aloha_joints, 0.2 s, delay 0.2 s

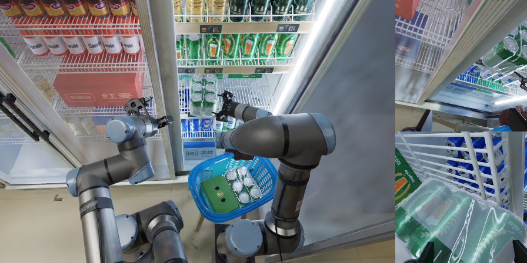R joints -84 -118 -122 26 123 -247, 628 -123 62, 62 62 -47, -73 24 -64, 88. L joints -66 -47 -135 -58 65 -3, 384 111 210, 58 -20 -79, 21 -90 38, 87. Camera -135 -36 984, 54 0 -84, 3 -100 2
[-1.157, -0.822, -2.348, -1.019, 1.140, -0.047, 1.00, -1.458, -2.055, -2.138, 0.449, 2.152, -4.315, 1.00]

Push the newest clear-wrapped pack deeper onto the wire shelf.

[-1.158, -0.824, -2.349, -1.019, 1.140, -0.047, 0.99, -1.379, -2.089, -2.058, 0.427, 2.106, -4.285, 1.00]
